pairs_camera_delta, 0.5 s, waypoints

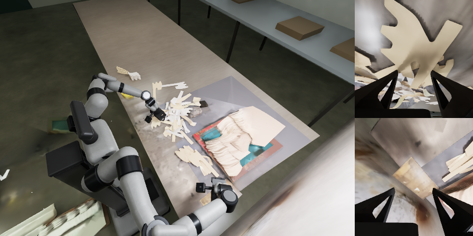R 195 394 843, -2 61 80, 14 -79 60, 89. L -135 -6 1290, 18 48 86, -71 -54 45, 75. Camera 1046, 1 -61 -80

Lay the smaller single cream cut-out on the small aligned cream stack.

R: position x=+0 y=+0 z=+0 rotation rx=-0.1 ry=+0.1 rz=+0.1 | L: position x=+0 y=+0 z=+0 grip=-12
